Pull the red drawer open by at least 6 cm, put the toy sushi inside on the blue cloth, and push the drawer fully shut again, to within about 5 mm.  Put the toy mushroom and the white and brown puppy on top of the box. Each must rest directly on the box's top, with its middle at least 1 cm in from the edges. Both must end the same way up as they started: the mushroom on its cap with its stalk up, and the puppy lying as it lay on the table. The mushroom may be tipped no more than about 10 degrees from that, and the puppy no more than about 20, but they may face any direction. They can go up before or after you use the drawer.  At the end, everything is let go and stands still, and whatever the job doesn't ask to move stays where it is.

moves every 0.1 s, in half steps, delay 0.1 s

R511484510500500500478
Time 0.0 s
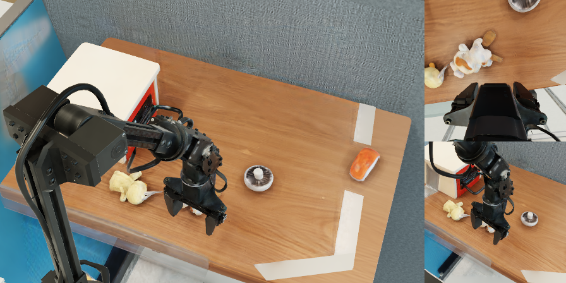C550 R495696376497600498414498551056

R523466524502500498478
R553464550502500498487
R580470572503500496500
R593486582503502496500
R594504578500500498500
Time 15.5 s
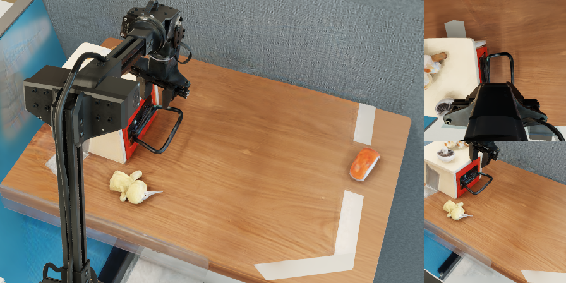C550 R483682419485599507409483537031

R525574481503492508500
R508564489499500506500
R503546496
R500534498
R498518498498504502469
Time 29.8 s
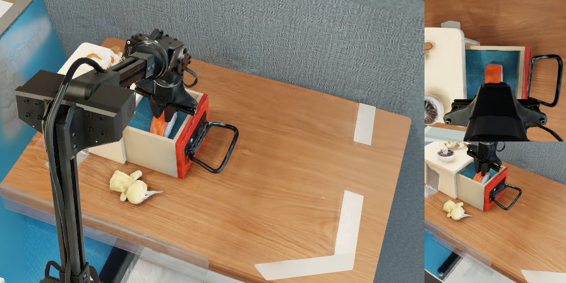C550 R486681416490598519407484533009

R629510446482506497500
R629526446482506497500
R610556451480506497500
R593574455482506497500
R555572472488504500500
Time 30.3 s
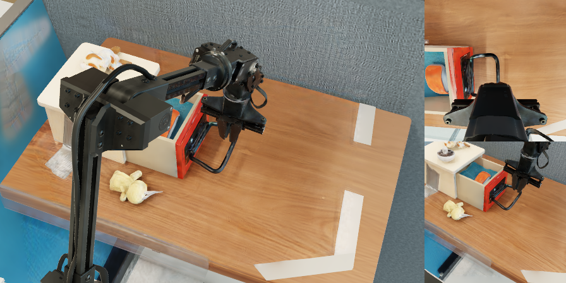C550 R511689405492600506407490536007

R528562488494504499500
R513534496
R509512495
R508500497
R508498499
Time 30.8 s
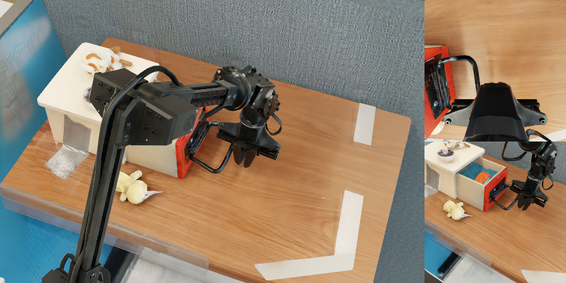C550 R514697404492600504408491538007

R508498497
R507498497
R504500499
R504500499
hold
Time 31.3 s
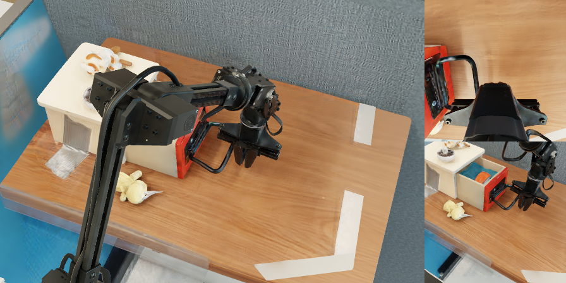C550 R515697404492600503408492538007

hold
R485500506
R468500512
R446500522
R431498530
R418498537500494500500
R411498540502494502500
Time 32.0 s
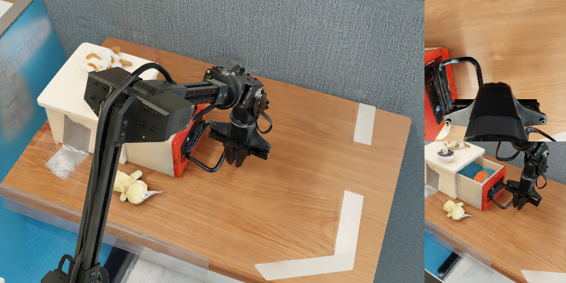C550 R509698406493600502410493542007

R405498539502492502500
R407496539500492502500
R423496531500494500500
R434496525502494500500
R446496521502494502500
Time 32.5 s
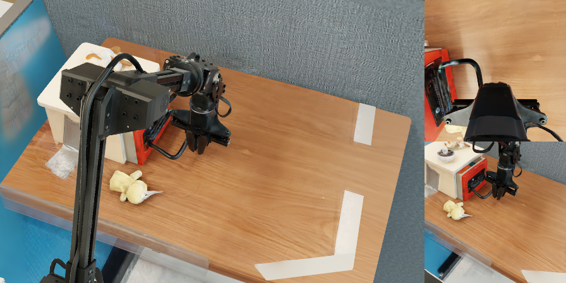C550 R494699413493600502409493541007

R457494518
R468494513
R473496508
R477496505
R477498503
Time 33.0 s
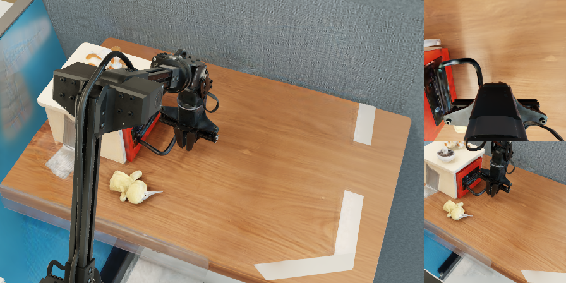C550 R491699414493600502408493540007

R477496507
R479496507
R483496504
R490496503
R496498501
R496498501
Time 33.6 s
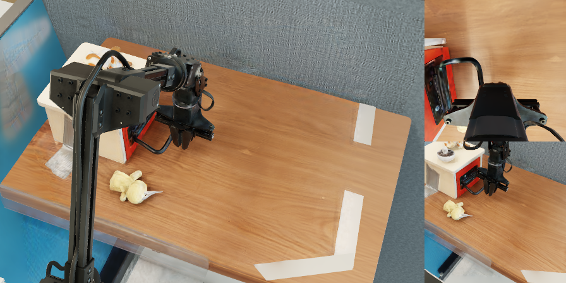C550 R489698415493600502408493538007

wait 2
R517494494
R537490485
R545468482500500500540
R554452476500504500540
R552448479500506500536
R547450485502506500517
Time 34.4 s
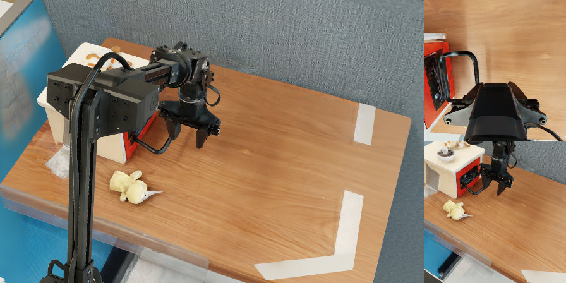C550 R493691412493600502407493535049

R536472487500506500506
R528490488
R522500491
R520500491
R520500491
R520500489
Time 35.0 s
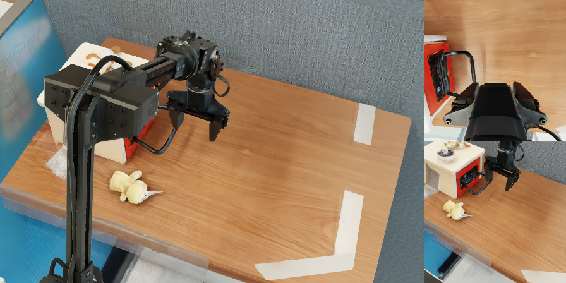C550 R495687412493600502407493536055

R517500492
R509500495
R504500499
hold
hold
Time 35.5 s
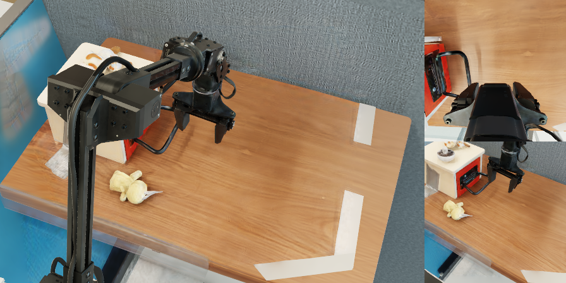C550 R497687411493600502408493538055

hold
hold
hold
hold
hold
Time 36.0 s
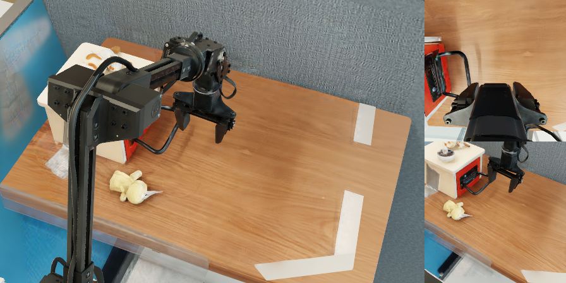C550 R497687411493600502408493538055

hold
hold
hold
hold
hold
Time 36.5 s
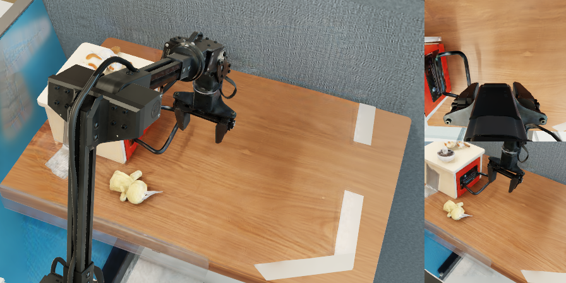C550 R497687411493600502408493538055

done
